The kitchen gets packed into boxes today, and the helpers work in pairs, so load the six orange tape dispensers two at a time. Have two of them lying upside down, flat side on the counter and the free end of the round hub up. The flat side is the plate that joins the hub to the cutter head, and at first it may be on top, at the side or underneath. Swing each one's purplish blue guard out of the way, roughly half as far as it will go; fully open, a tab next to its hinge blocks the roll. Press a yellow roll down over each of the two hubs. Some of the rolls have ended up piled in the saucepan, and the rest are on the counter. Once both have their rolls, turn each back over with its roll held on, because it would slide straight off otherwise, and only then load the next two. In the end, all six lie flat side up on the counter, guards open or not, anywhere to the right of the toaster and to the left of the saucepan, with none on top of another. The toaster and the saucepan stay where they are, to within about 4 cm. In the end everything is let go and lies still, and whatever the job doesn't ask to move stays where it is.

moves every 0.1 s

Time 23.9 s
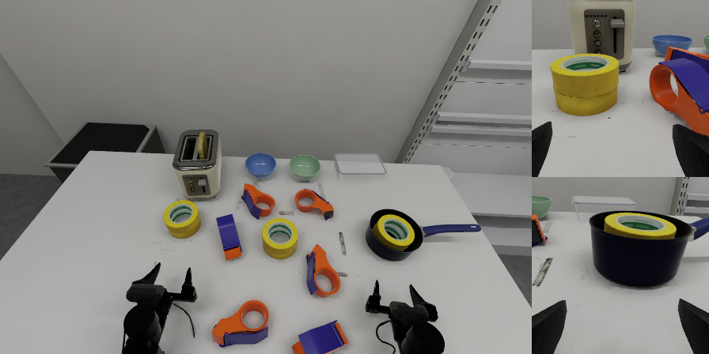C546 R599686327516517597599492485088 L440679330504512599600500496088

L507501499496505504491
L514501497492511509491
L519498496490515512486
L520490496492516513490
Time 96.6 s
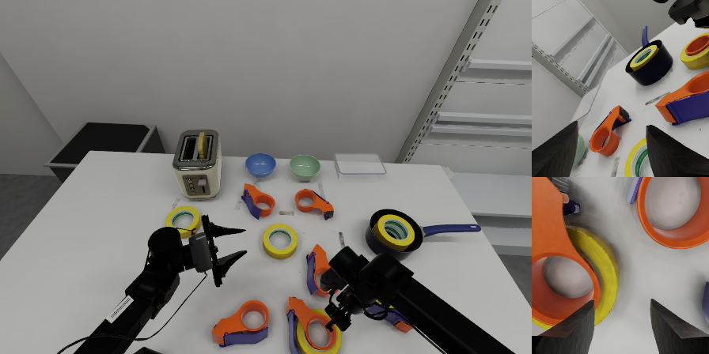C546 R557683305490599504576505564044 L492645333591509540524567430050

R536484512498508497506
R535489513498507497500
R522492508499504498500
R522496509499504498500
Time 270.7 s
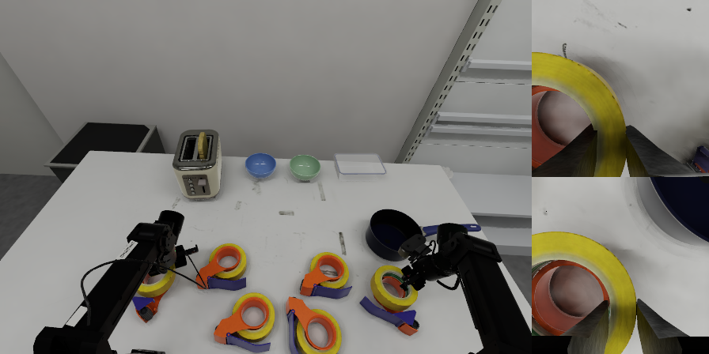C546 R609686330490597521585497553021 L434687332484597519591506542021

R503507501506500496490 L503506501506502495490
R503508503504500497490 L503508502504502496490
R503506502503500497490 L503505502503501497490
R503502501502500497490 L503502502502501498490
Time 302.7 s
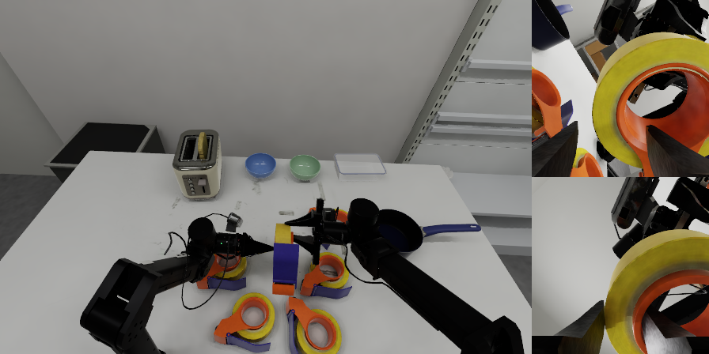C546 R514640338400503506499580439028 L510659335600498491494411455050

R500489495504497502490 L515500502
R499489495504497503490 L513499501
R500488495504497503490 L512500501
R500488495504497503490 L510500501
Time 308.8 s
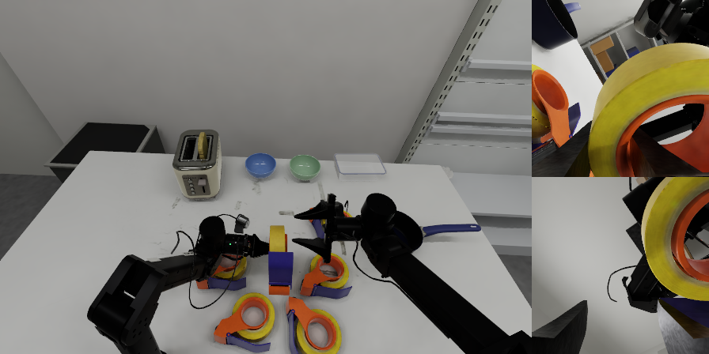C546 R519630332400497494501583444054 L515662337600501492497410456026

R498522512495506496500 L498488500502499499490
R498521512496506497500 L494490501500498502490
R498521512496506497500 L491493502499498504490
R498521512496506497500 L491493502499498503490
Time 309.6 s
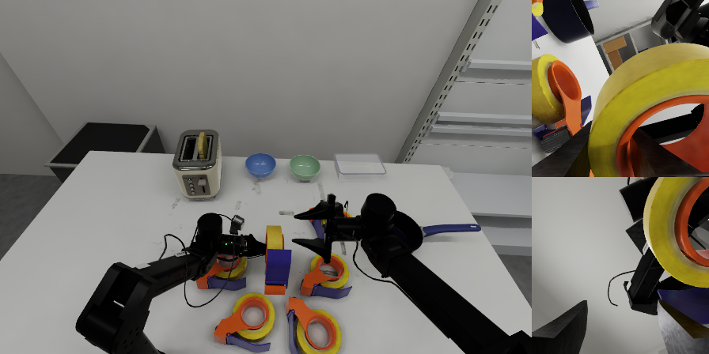C546 R519630332400497494501583444054 L511665337600507496505408462026

R498521512496506497500 L501484499504501497490
R498521512496506497500 L501484499504501497490
R498521512496506497500 L501485499504501498490
R498522512496506496500 L501485499504501498490
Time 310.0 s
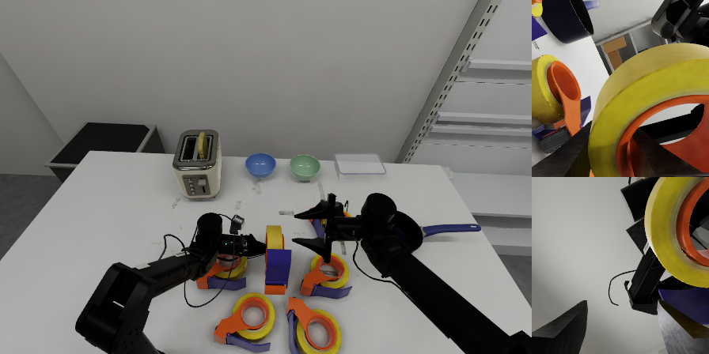C546 R519630332400497494500583444054 L511665337600508496505408462026

R498522512496506496500 L501485499504501497490
R498523512496506496500 L501484500505501497490
R498521512496506496500 L501484500504501497490
R498521512496506497500 L501485500504501497490
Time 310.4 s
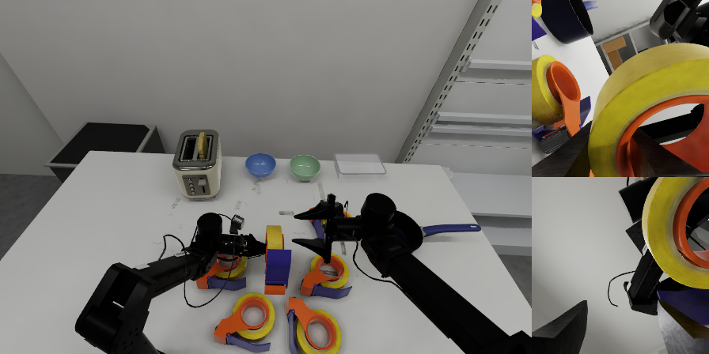C546 R519630332400497494501583444054 L511664337600507496505408462026

R498521512496506497500 L501485500504501497490
R498521512496506497500 L501485500504501497490
R498522512496506496500 L501486499503501498490
R498522512496506496500 L501486499503501498490
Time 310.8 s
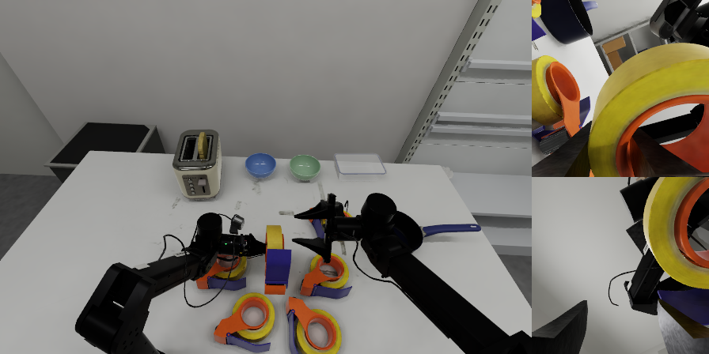C546 R519630332400497494500583444054 L511664337600507496505408462026

R498522512496506496500 L501486500504501498490
R498521512496506496500 L501485500505501497490
R498521512496506497500 L501484500505501497490
R498521512496506497500 L501484500505501497490
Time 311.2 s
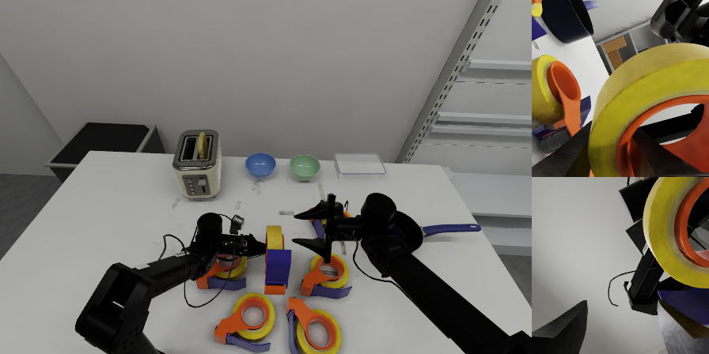C546 R519630332400497494500583444054 L511665337600507496505408462026

R498521512496506497500 L501485500504501497490
R498522512496506496500 L501485500504501497490
R500500500500500500500 L501485500504501497490
L501485499504501498490
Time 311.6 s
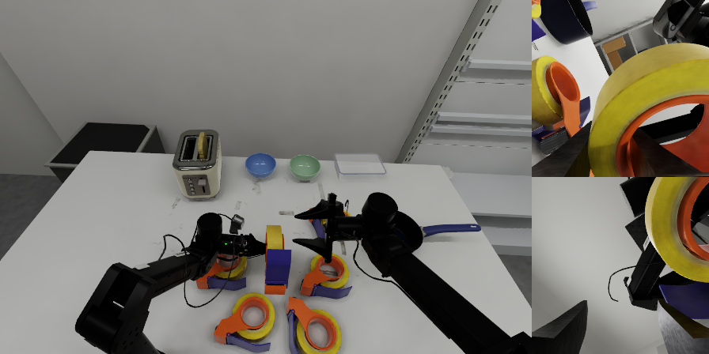C546 R519628331400496492501583444054 L512664337600507496505408461026

R499506504 L501486499503501498490
R497517512496505498500 L501486500504501497490
R497520514495506497500 L501484500505501497490
R497520514495506497500 L501484500504501497490
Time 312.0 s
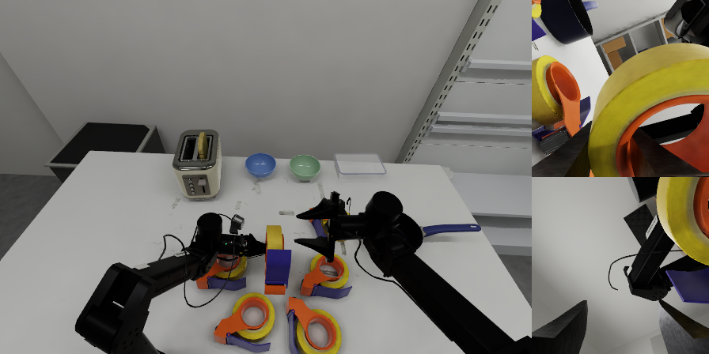C546 R520625328401495488501585447054 L511664337600507496505408461026

R497520514495507497500 L501486499503501498490
R497519514496507497500 L501485500504501497490
R497519514496507497500 L501485500504501497490
R497519514496506498500 L501485500504501497490
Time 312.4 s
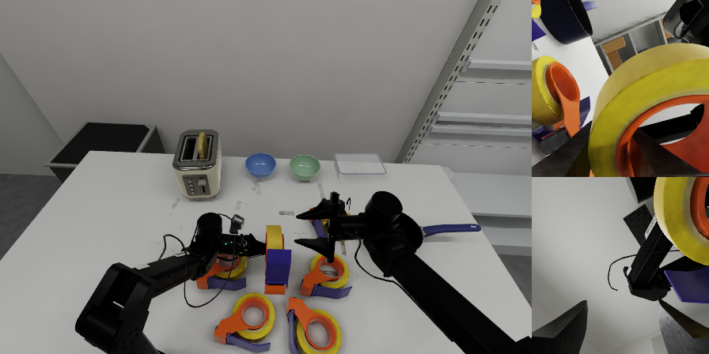C546 R520625328401495488502585447054 L512664337600507496505408461026

R497518514496506498500 L501486499503501498490
R497519514496506497500 L501486499504501498490
R497520514495507497500 L501486500504501498490
R497520514496507497500 L501484500505501497490
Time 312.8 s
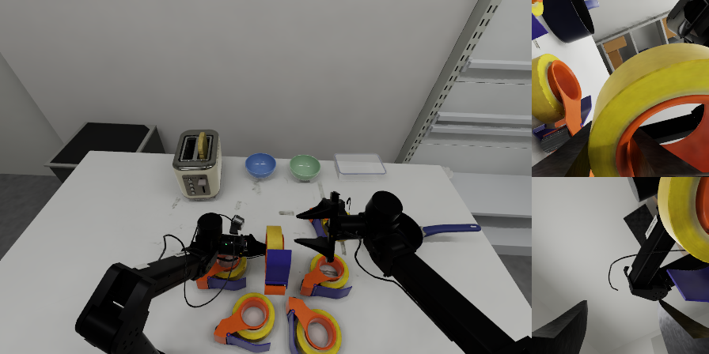C546 R520625328401495488502585447054 L511665337600508496505408462026

R497520514496506497500 L501484500504501497490
R497520513496506497500 L501484500505501497490
R497520514496506498500 L501484500504501497490
R497519514496507498500 L501484500504501497490
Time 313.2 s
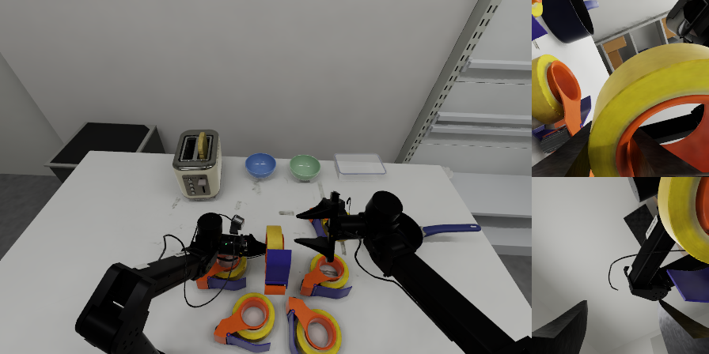C546 R520624328401494488501585448054 L511665337600507496505408462026

R497520514496507497500 L501484500504501497490
R497520514495506497500 L501485500504501497490
R497520514495506497500 L501485499504501497490
R497519514496506497500 L501487499504501498490
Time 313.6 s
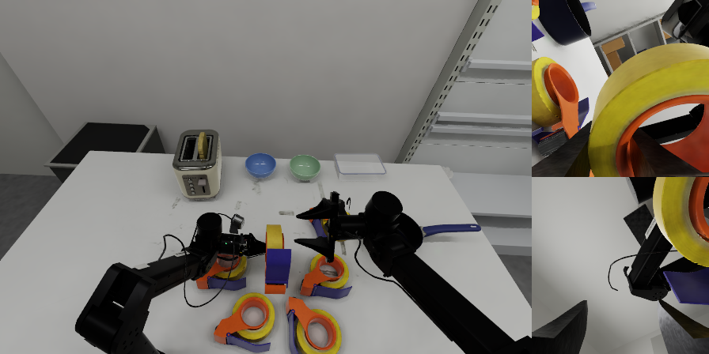C546 R520625328401495488502585447054 L512664337600507496504408461026

R497519514496507497500 L501489499503501498490
R497520514496507497500 L501490499503501498490
R497520514496507498500 L501490499503501498490
R497520513496506498500 L501490499503501499490
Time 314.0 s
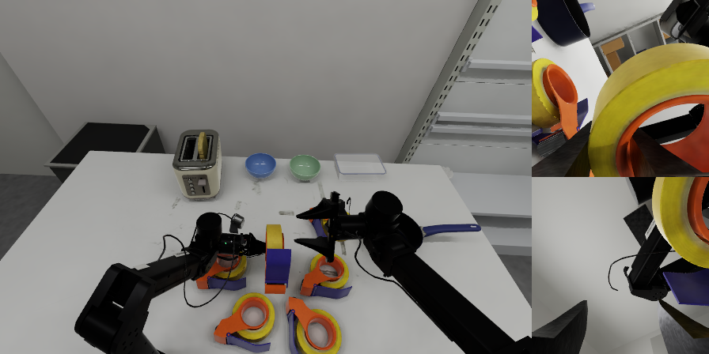C546 R520625328401495488502585447054 L512663337600506496504408460026

R497519513496506497500 L501491499
R497520513495506497500 L501490499
R497520514495506497500 L501489499503501498490
R497519514496507498500 L501489499503501498490
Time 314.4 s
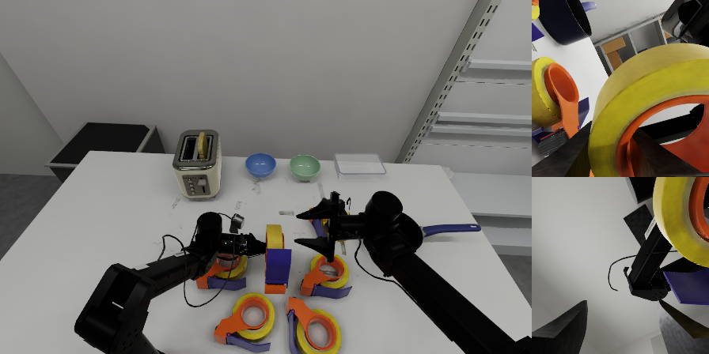C546 R520625328401495488502585447054 L512663337600507496505408461026

R497519514496507497500 L501489499503501498490
R497520514496506497500 L501490499502501498490
R497520514495506497500 L501490499502501498490
R497519514496506498500 L501490499503501498490
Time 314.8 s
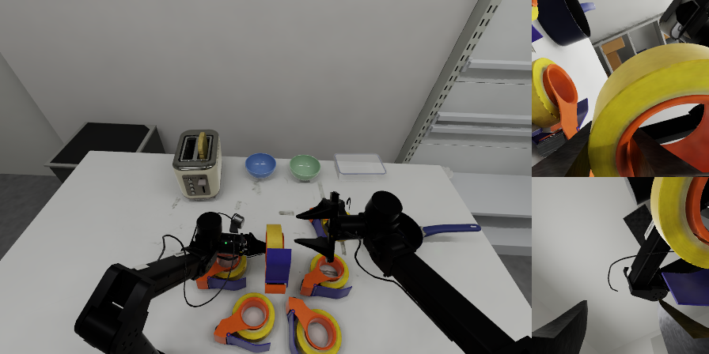C546 R520625328401495488502585447054 L512663337600506496504408461026

R497519514496507498500 L501491499503501498490
R497519514496507497500 L501491499503501498490
R497520514495506497500 L501491499
R497520513495506497500 L500492499
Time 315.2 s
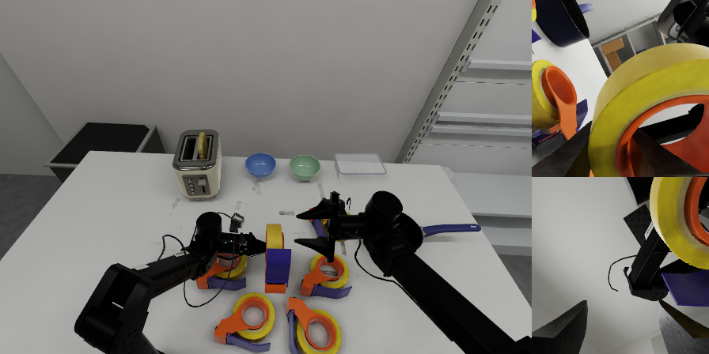C546 R520625328401495488502585447054 L512663337600506496504409460026

R497519513496506498500 L501492499
R497519514496507498500 L501492499
R497520514496507497500 L500492499
R497520514495506497500 L500492499
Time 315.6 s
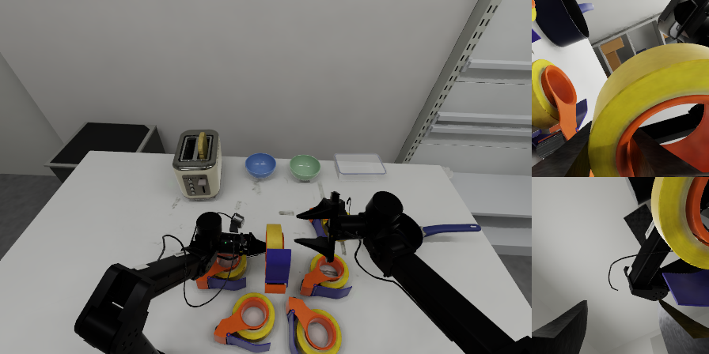C546 R520625328401494488501585447054 L512663337600506495504409460026

R497520513495506497500 L501492499
R497519514496506497500 L501492499
R497519514496507497500 L501492499
R497519514496507497500 L500492499
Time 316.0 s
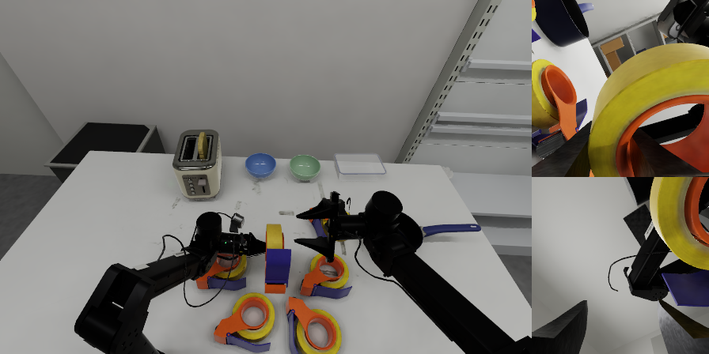C546 R520625328401495488502585447054 L512663337600506495504409460026

R497519514496507498500 L500492499
R497519514496506498500 L501493499
R497520513496506497500 L500494499
R497521513495506497500 L500494500
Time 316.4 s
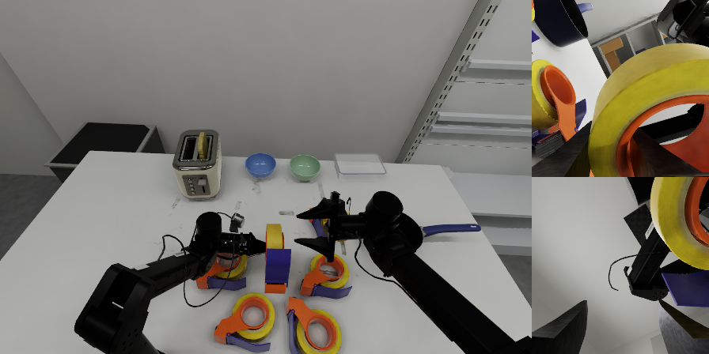C546 R520625328401495488502585447054 L512662337600506495503409460026

R497520514495507497500 L500494499
R497519514496507497500 L500494499
R497520514496506497500 L501494500
R497520514496506498500 L500494500
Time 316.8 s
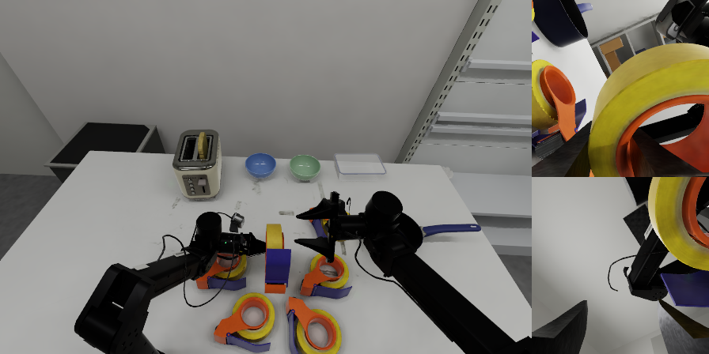C546 R520625328401495488502585447054 L512662337600506495503409460026

R497519514496506498500 L500494499
R497519514496507497500 L500494499
R497520514495507497500 L500494500
R497520514495506497500 L500494500
